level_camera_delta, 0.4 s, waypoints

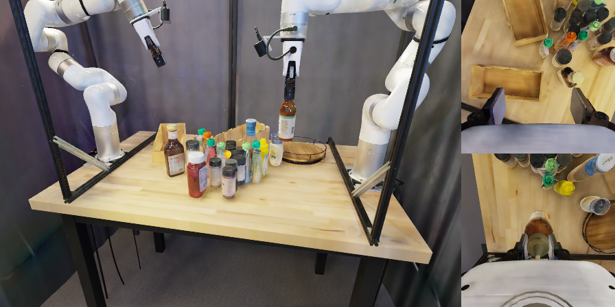R 187 161 866, 1 100 -1, 16 1 99, 31. L -260 89 1081, 38 92 5, 17 -2 -99, 76. Camera 502, 0 39 92, 100 0 0

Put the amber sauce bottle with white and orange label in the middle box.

R458458591500501501469 L516576455499484510487
